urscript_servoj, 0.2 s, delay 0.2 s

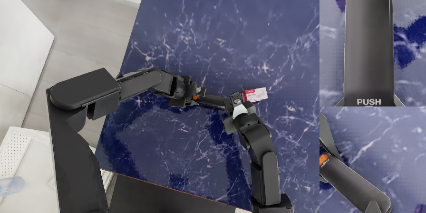R joints -7 7 19 -102 -15 18 61, 415 -45 101, 56 45 -70, 64 -77 1, 0. L joints 58 -28 -98 68 44 -35 -6, 424 47 22, 2 -70 -71, -100 -2 -1, 32. Camera 227 126 1111, 13 3 -99, 24 -97 0
servoj([-0.1274, 0.1265, 0.3319, -1.7841, -0.2541, 0.3103, 1.0704]) # right
rq_move(255) # right
servoj([1.0109, -0.4956, -1.7093, 1.1879, 0.7724, -0.6050, -0.1119]) # left
rq_move(173) # left

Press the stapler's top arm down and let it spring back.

servoj([-0.0985, 0.1301, 0.3510, -1.7110, -0.2226, 0.3205, 0.9907]) # right
rq_move(255) # left
